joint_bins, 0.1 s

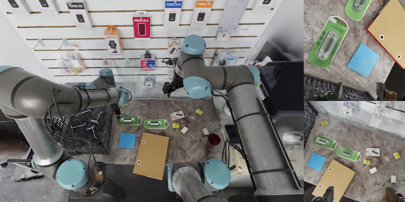R joints 92 -115 112 -94 -88 -196, 340 -151 526, 12 4 -99, 31 -95 0, 88. L joints 66 -72 120 -120 -103 -140, 399 203 203, -37 -8 -92, -81 -46 37, 62. Camera -128 -32 1162, 55 0 -83, 0 -100 0

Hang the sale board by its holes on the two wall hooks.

135 131 129 126 126 124 255 128 128 128 128 128 128 179
